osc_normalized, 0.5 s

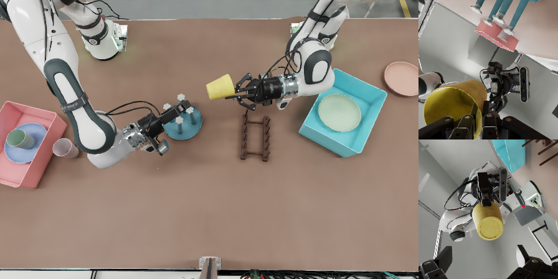R 466 -64 298, -56 82 9, -47 -22 -86, 86. L 435 75 284, 18 -98 -1, 86 16 -49, 6. Camera 866 22 1032, -34 -2 -94, -1 100 -2

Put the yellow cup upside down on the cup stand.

[-0.037, 0.060, 0.006, 0.009, 0.008, -0.003, -0.99, 0.008, -0.095, 0.014, -0.050, 0.027, 0.031, 1.00]
